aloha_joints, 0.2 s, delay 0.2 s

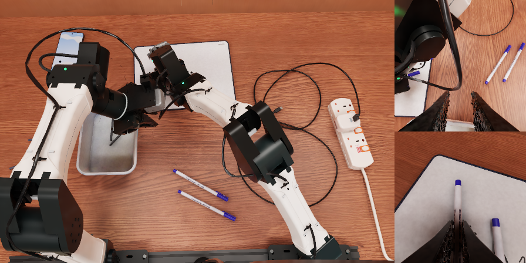R joints 37 146 110 -9 8 7, 536 115 26, 66 31 -68, 43 -90 1, 8. L joints -4 98 80 -67 39 80, 319 120 178, 3 -64 -77, -100 -7 2, 23. Camera 7 24 905, 35 -1 -93, -3 -100 0
[-0.068, 1.703, 1.393, -1.166, 0.685, 1.401, 0.25, 0.653, 2.548, 1.927, -0.154, 0.132, 0.121, 0.09]

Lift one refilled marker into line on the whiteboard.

[-0.068, 1.703, 1.393, -1.166, 0.685, 1.401, 0.26, 0.636, 2.577, 1.952, -0.119, 0.123, 0.107, 0.02]
